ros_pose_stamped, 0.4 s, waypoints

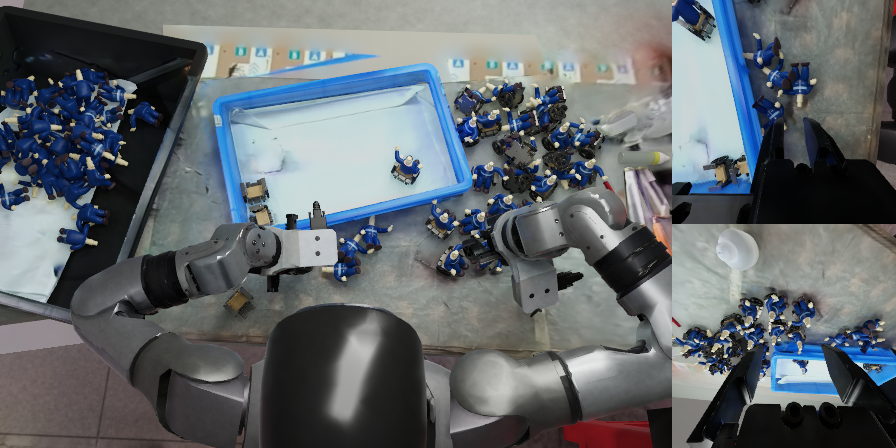R 223 -189 130, 21 10 -97, -36 93 1, 63. L 211 59 57, 14 -44 -89, -99 -3 -14, 20. Camera -13 6 899, 31 2 -95, 4 -100 0
right_pose: {position: {x: 0.2225, y: -0.1885, z: 0.1305}, orientation: {x: -0.180, y: 0.977, z: 0.028, w: 0.114}}
right_gripper: {position: 0.0626}
left_pose: {position: {x: 0.2113, y: 0.0590, z: 0.0574}, orientation: {x: 0.686, y: -0.687, z: 0.213, w: 0.110}}
left_gripper: {position: 0.0201}

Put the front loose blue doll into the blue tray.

right_pose: {position: {x: 0.2247, y: -0.1900, z: 0.1329}, orientation: {x: -0.179, y: 0.976, z: 0.026, w: 0.120}}
right_gripper: {position: 0.0635}
left_pose: {position: {x: 0.2058, y: 0.0342, z: 0.0151}, orientation: {x: 0.686, y: -0.685, z: 0.216, w: 0.116}}
left_gripper: {position: 0.0196}
